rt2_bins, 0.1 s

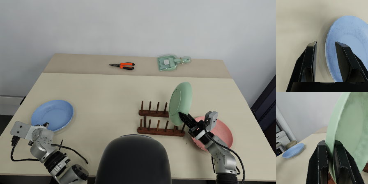R 366 -154 185, 71 68 19, 70 -62 -37, 8. L 322 435 62, 49 64 -60, 86 -24 45, 25. Camera -66 2 731, 70 2 -72, 6 -100 3

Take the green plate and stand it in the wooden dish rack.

0 128 129 122 126 128 128 255 130 128 124 128 127 127 183
